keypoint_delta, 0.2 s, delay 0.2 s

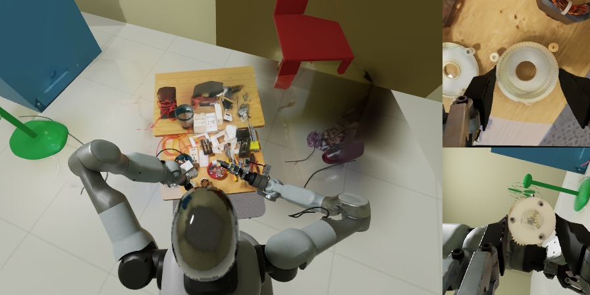R -3 1017 457, -90 -15 41, -4 97 26, 40. L -161 1221 407, 18 98 12, 56 0 -83, 56. Camera 1247, 1 88 47, 100 -1 0

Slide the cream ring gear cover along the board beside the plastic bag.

R500500500500511503501489497 L492501488496499505504499495
